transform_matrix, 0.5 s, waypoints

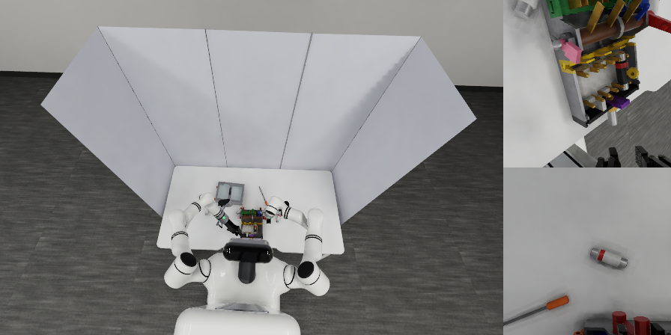R 359 -104 117, 14 1 -99, -99 -4 -14, 31. L 249 72 118, -35 -56 -75, -12 -76 63, 26. Camera -82 -11 1504, 50 2 -87, 6 -100 1
right matrix: 0.044 -0.989 0.142 0.359 -0.999 -0.044 0.008 -0.104 -0.002 -0.142 -0.990 0.117; gripper: 0.031
left matrix: 0.927 -0.123 -0.355 0.249 -0.317 -0.763 -0.563 0.072 -0.201 0.635 -0.746 0.118; gripper: 0.026

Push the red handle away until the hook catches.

right matrix: 0.044 -0.989 0.138 0.360 -0.999 -0.043 0.009 -0.103 -0.003 -0.138 -0.990 0.104; gripper: 0.030
left matrix: 0.927 -0.122 -0.356 0.249 -0.317 -0.763 -0.563 0.072 -0.203 0.635 -0.746 0.118; gripper: 0.025
